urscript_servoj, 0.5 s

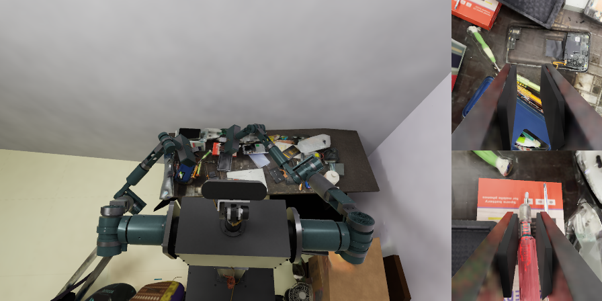R joints -38 102 54 -34 47 62 -67, 602 66 52, 16 53 -83, 99 -7 14, 12. L joints -114 -74 131 -116 -39 97 14, 464 197 141, 15 -40 -90, -94 -35 0, 16. Camera -182 5 1274, 52 3 -85, 3 -100 -1
servoj([-0.6559, 1.7768, 0.9510, -0.5884, 0.8227, 1.0745, -1.1763]) # right
rq_move(217) # right
servoj([-1.9842, -1.2985, 2.2789, -2.0257, -0.6769, 1.6863, 0.2466]) # left
rq_move(204) # left

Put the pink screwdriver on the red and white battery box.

servoj([-0.6656, 1.7821, 0.9551, -0.5662, 0.8192, 1.0500, -1.1918]) # right
rq_move(255) # right
rq_move(207) # left
